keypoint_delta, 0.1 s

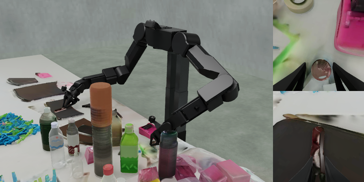R -470 772 1811, -51 67 -54, -73 1 69, 21. L 94 784 1372, -47 81 36, 63 1 78, 50. Base. Camera 800, 0 34 94, 100 0 0

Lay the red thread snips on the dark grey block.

R500500500494500505507500494 L501501500503500505497501498
